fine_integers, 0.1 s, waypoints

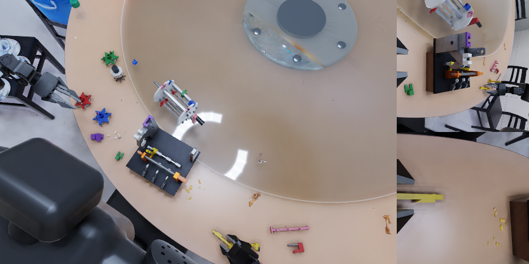R 117 -374 28, 9 64 -77, 99 -13 0, 33. L 240 329 239, 5 -84 -53, -100 -3 -5, 22. Camera 162 -221 1010, 26 16 -95, 52 -85 0
11691,-37357,2827,-19504,-17113,-7087,3275,24004,32867,23873,16310,-16230,9514,2228

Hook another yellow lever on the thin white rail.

11687,-37226,2676,-19452,-17059,-6994,0,24029,32857,23895,16259,-16368,9468,2164
